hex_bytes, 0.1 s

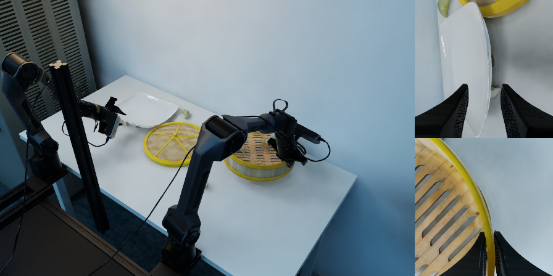R 274 873 935, 25 95 22, 68 -1 -73, 8. L -340 894 1209, 52 64 56, -35 76 -54, 34. Camera 978, 0 63 77, 100 0 0

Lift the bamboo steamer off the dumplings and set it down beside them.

7EB7FF7FE800800800FFF800800800800800800A84
